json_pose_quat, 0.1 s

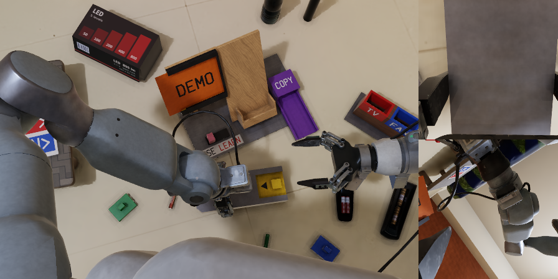R 315 -95 277, -25 96 -11, -87 -17 47, 101. L 262 22 44, 9 -24 -97, -94 -34 0, 88. Camera 101 41 1190, 24 5 -97, 20 -98 0
{"right": {"position": [0.315, -0.095, 0.277], "rotation": [0.269, -0.462, 0.586, 0.609], "gripper": 0.101}, "left": {"position": [0.262, 0.022, 0.044], "rotation": [0.075, 0.811, -0.570, 0.107], "gripper": 0.088}}

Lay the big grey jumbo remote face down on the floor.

{"right": {"rotation": [0.268, -0.462, 0.586, 0.609]}, "left": {"position": [0.264, 0.023, 0.044], "rotation": [0.073, 0.811, -0.570, 0.107], "gripper": 0.047}}
